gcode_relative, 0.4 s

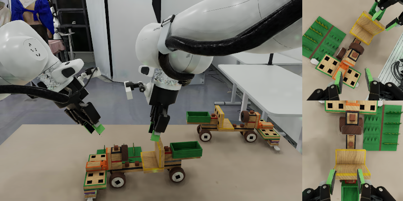R 491 -37 173, -5 23 -97, 99 13 -2, 40. L 478 134 195, 7 -53 -84, -68 -64 35, 46. Camera -138 -20 528, 93 -1 -36, -1 -100 0

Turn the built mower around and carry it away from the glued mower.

T1 G91 G1 X-16.4 Y-54.6 Z15.0 A-0.1 B-0.2 C0.1 S40.6
T2 G91 G1 X2.8 Y-17.3 Z7.8 A6.7 B8.3 C16.6 S45.5
